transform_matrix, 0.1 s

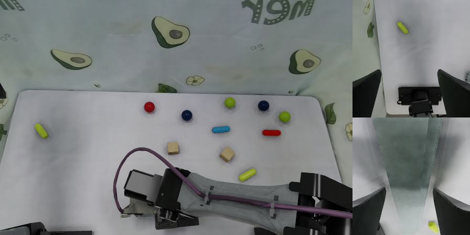R 100 -41 16, 0 -1 -100, 100 7 0, 67. L 277 358 306, 47 -1 -89, 0 -100 1, 81. Camera 42 2 729, 39 -2 -92, -2 -100 1
right matrix: -0.068 0.998 0.000 0.100 0.998 0.068 -0.011 -0.041 -0.010 -0.001 -1.000 0.016; gripper: 0.067
left matrix: 0.885 0.003 0.465 0.277 0.009 -1.000 -0.010 0.358 0.465 0.013 -0.885 0.306; gripper: 0.081

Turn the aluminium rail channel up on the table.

right matrix: -0.068 0.998 0.000 0.100 0.998 0.068 -0.010 -0.041 -0.010 0.000 -1.000 0.016; gripper: 0.028
left matrix: 0.853 -0.034 0.521 0.273 -0.001 -0.998 -0.064 0.344 0.522 0.054 -0.851 0.304; gripper: 0.072
